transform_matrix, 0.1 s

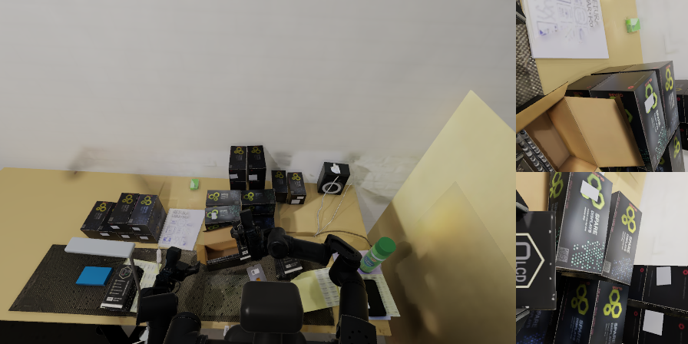R 485 101 243, 72 28 -64, 36 -93 0, 85. L 359 334 175, 79 -21 -58, -26 -96 -1, 107. Camera -62 42 1261, 66 0 -75, 4 -100 3
right matrix: 0.597 0.361 0.717 0.485 0.233 -0.933 0.276 0.101 0.768 0.002 -0.641 0.243; gripper: 0.085
left matrix: 0.559 -0.264 0.786 0.359 -0.159 -0.965 -0.211 0.334 0.814 -0.007 -0.581 0.175; gripper: 0.107

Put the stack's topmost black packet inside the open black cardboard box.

right matrix: 0.471 0.385 0.794 0.477 0.188 -0.923 0.336 0.136 0.862 -0.009 -0.507 0.259; gripper: 0.074
